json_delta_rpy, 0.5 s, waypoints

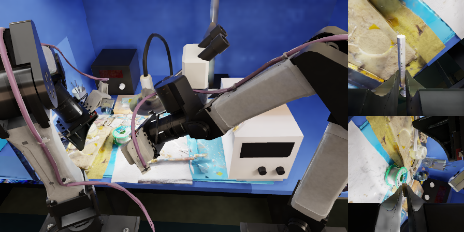R 204 155 116, 6 88 -48, 30 44 85, 6. L 214 313 67, 11 -27 -96, -72 -69 11, 8. Camera -246 -7 557, 77 9 -63, 8 -100 -4

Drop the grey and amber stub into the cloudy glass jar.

{"right": {"position": {"x": 6.7, "y": 16.6, "z": 2.0}, "rotation": {"roll": 1.4, "pitch": 11.1, "yaw": -8.6}, "grip": 0.00}, "left": {"position": {"x": -1.2, "y": 15.0, "z": -10.0}, "rotation": {"roll": 7.9, "pitch": 0.9, "yaw": 38.0}, "grip": 0.00}}
